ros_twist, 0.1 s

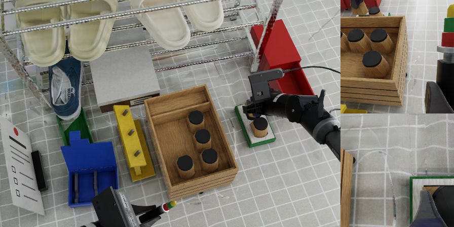R 433 -255 100, 55 12 -83, 7 -99 -10, 38. L 174 84 231, 25 -82 -52, -97 -20 -15, 16. Camera 19 79 997, 43 -10 -90, -22 -98 0

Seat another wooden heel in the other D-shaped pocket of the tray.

right_twist: {linear: {x: 0.003, y: 0.003, z: -0.032}, angular: {x: 0.00, y: 0.00, z: 0.00}}
right_gripper: {position: 0.000}
left_twist: {linear: {x: 0.000, y: 0.000, z: 0.000}, angular: {x: 0.00, y: 0.00, z: 0.00}}
left_gripper: {position: 0.000}
